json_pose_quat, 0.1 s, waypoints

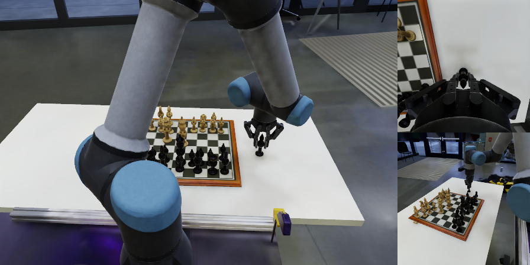R 460 -297 52, 1 -1 -100, -10 -99 0, 23. Camera -351 -99 685, 81 2 -59, 2 -100 -1
{"arm": {"position": [0.460, -0.297, 0.052], "rotation": [0.003, 0.999, -0.051, 0.003], "gripper": 0.023}}

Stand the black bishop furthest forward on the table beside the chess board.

{"arm": {"position": [0.460, -0.296, 0.050], "rotation": [0.000, 0.999, -0.051, 0.000], "gripper": 0.037}}
